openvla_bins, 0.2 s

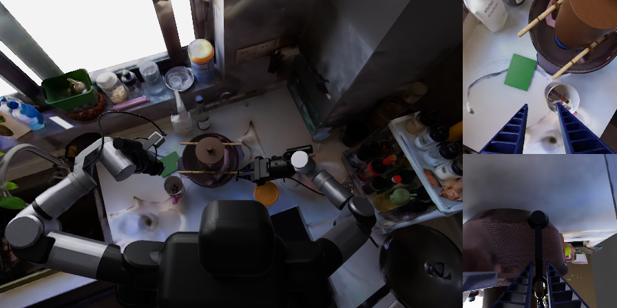R 34 88 1210, -82 19 54, -1 94 -35, 19. L -267 38 1068, 26 6 96, 79 55 -25, 40. Camera 1263, 2 -34 -94

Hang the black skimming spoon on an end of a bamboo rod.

134 127 125 128 128 128 49 128 128 128 128 128 128 100
